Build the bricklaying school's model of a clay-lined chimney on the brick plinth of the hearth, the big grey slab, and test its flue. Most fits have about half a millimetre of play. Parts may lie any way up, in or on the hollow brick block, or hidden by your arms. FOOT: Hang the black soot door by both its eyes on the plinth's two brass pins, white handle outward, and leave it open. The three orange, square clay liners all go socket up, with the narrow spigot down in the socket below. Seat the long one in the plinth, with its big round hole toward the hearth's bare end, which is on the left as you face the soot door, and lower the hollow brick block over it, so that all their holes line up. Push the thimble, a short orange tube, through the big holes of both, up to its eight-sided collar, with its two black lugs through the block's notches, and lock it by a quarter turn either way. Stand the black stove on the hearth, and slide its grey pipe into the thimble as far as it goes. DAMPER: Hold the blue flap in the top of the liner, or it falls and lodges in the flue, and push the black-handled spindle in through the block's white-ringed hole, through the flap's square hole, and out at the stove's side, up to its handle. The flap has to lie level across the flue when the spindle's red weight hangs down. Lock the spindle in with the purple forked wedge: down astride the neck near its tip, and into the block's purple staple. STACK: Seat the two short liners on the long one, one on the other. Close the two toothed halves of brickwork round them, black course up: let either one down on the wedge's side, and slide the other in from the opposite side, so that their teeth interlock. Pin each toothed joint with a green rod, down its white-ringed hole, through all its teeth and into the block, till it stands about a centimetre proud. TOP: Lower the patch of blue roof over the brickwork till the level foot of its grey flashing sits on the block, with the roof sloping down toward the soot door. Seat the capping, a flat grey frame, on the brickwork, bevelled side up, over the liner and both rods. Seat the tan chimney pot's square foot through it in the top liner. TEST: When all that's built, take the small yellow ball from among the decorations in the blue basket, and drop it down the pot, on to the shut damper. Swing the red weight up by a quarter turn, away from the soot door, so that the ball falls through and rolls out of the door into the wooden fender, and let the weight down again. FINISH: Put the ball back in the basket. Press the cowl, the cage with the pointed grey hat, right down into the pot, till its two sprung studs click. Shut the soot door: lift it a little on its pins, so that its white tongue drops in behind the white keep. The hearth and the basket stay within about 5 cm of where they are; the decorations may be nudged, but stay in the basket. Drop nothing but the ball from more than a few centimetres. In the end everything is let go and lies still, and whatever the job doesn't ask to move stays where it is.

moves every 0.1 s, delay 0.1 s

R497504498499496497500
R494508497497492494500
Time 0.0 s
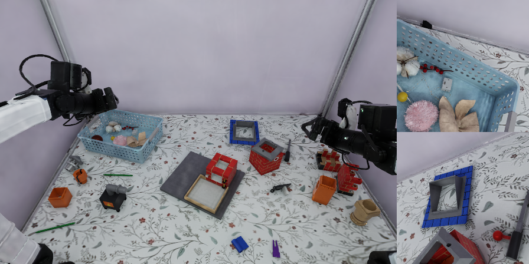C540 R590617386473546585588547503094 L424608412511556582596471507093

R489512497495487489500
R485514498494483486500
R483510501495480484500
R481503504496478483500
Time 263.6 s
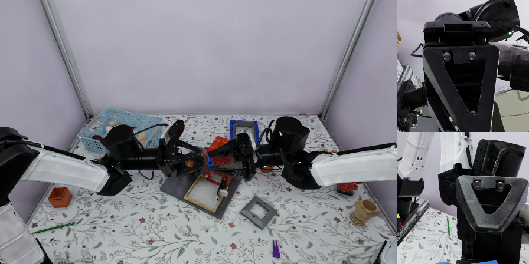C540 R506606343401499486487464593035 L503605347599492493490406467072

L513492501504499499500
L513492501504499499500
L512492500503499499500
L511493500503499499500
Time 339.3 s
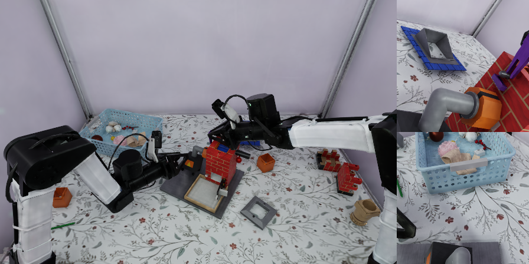C540 R509624390420542542547502588019 L489638382576505565557447437049

R500484507505502505490
R501486507504502504490
R501486507504502504490
R501484508504503504490
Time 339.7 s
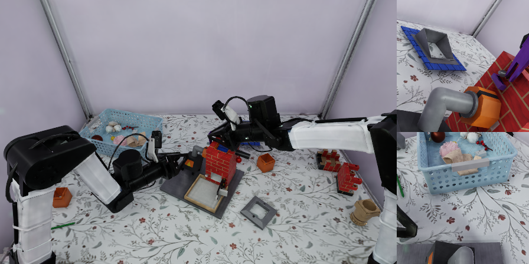C540 R509625390419542541546503589019 L489638382576505565557447437049

R501481509505503504490
R500478509506503504490
R500477510506503504490
R500477510506503504490
R500477509506502504490
R500477509506502504490
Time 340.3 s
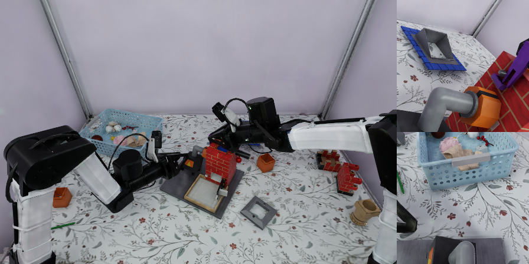C540 R509626389419542541547504588019 L489638382576505565557447437049

R500479508505502504490
R500480508505502504490
R501482507504502503490
R501485505504501502490
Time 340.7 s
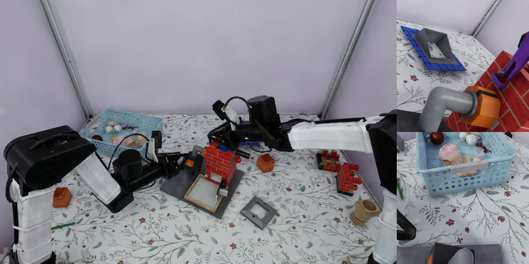C540 R509624391419540543547503588019 L489638382576505565557447437049

R500491501
R498497495
R497499493
R497499493
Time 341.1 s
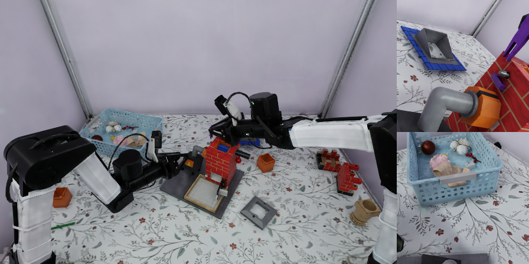C540 R510621393419537546550501587019 L489638382576505565557447437049

R498499494
R499501496
R500504497
R500505497
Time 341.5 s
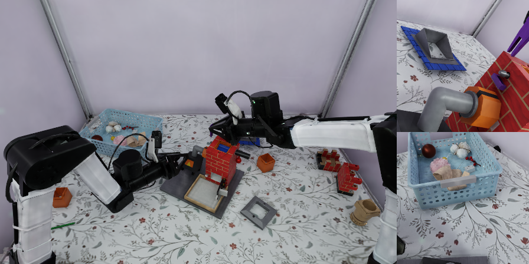C540 R510619393419536546550500587019 L489638382576505565557447437049

R500506497
R500506497
R500505497
R500505498
R500504498
R500503498
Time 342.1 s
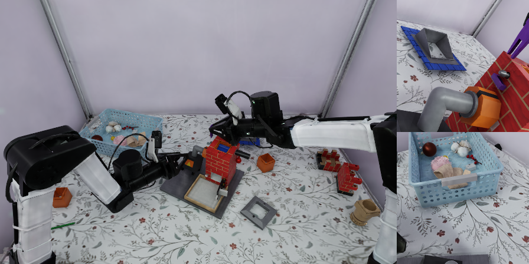C540 R510620393419537546549501587019 L489638382576505565557447437049

R500503499
R500503499
R500503499
R499503498500499500509
R498502497501498500500
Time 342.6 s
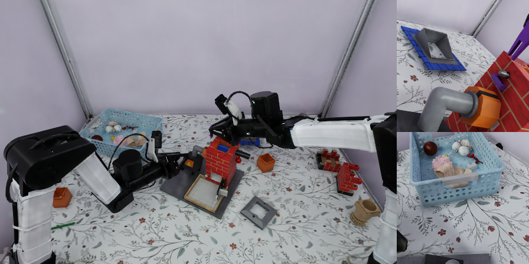C540 R510620393419537545549501587019 L489638382576505565557447437049

R499505496501497500500
R499506496501497499500
R501507497
R502505498
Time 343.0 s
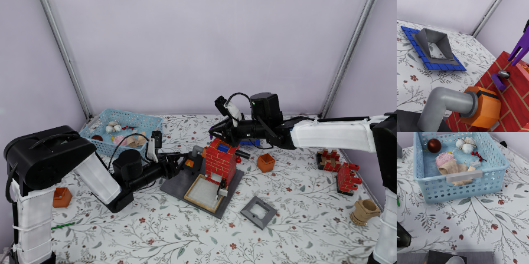C540 R510621392418538543547501588019 L489638382576505565557447437049

R504505498
R504503498
R504499500
R504496501
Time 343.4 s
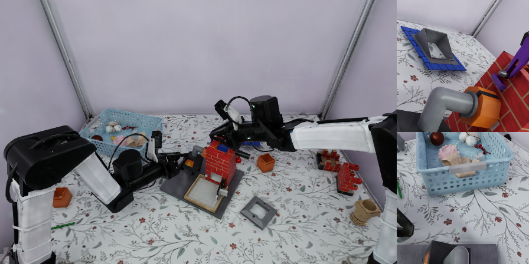C540 R511624390418539542546501589019 L489638382576505565557447437049

R503495501
R502496501
R502496501
R502496501
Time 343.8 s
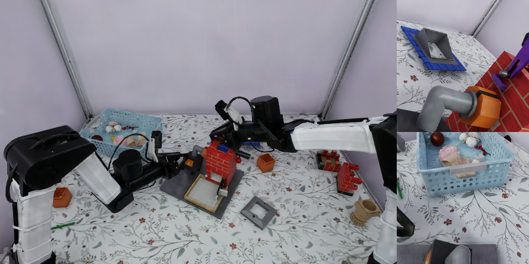C540 R511624390418539542546501589019 L489638382576505565557447437049

R502496501
R501496500
R500496500
R500497501
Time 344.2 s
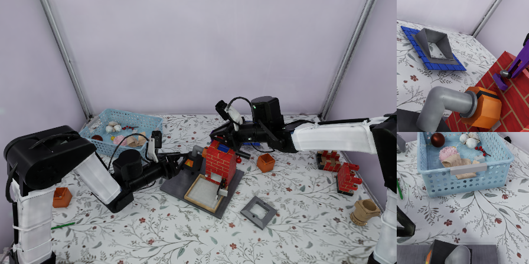C540 R511624390418538542546500589019 L489638382576505565557447437049

R500497501
R500498501
R501499502
R501499502
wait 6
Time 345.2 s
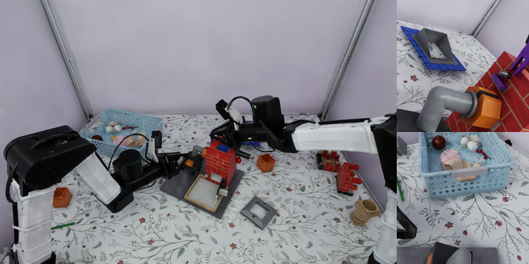C540 R511623390417537542545500589019 L489638382576505565557447437049

R501500502500500499500
R501500502
R502500503
R502501503
R501500503
R501501503
R501500503501500500500
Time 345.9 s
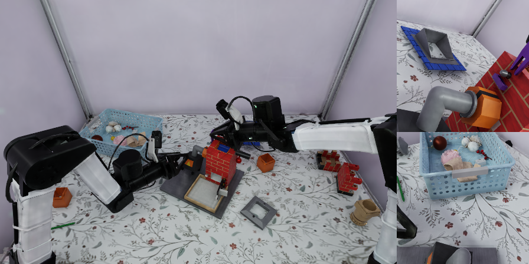C540 R511623390417537541545500590019 L489638382576505565557447437049

R500499504502500501500
R500501503
R500503502
R500506501
R499509500
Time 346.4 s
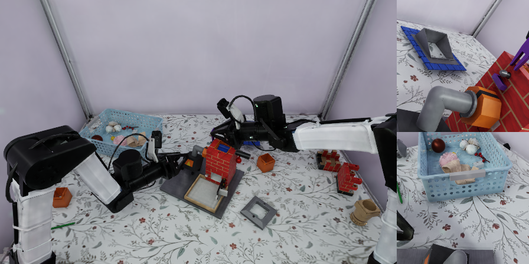C540 R512622391417536542545499589019 L489638382576505565557447437049

R499512498
R498515497498500499500
R498518496
R498518496
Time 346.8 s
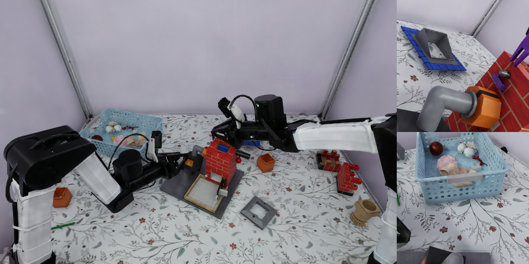C540 R512621391417535543545498589019 L489638382576505565557447437049

R498517496
R498517496
R498516496
R498516496
R498516496
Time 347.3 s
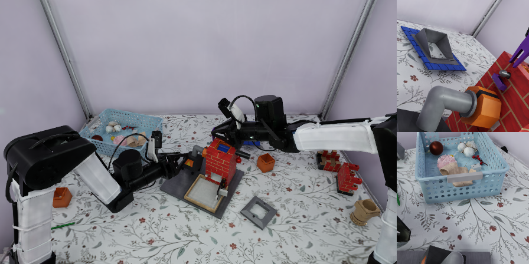C540 R512622391417534543545498589019 L489638382576505565557447437049

R498516496497500499500
R499515497497500498500
R500514498496500498500
R500513499496500498500
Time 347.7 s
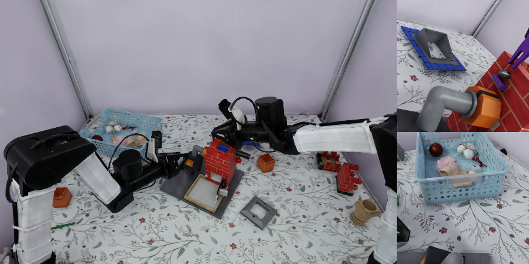C540 R512622391416533544545497589019 L489638382576505565557447437049

R500511499496500498500
R500508498497500498500
R501506498
R501506498
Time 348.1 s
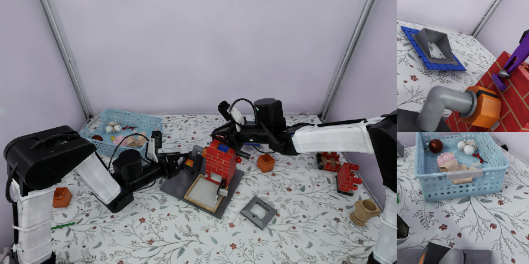C540 R512624391417534543545498589019 L489638382576505565557447437049

R500506498
R500505498
R501505498
R501505498
R501506498
R500505498
R500504499
R500504499
R500504499
R500504499
R500504499
